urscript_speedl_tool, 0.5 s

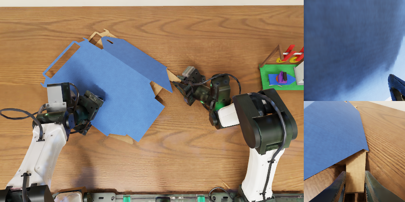R 94 862 369, -73 35 58, 62 0 78, 24. L -185 815 243, 32 86 41, 50 -52 70, 83. Camera 883, 0 95 32, 100 0 0

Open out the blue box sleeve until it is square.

speedl(in_tool([-0.004, -0.001, 0.001, 0.03, -0.01, -0.01]), a=5) # right
rq_move(255) # right
speedl(in_tool([0.001, 0.013, 0.020, 0.00, 0.00, 0.00]), a=5) # left
rq_move(26) # left
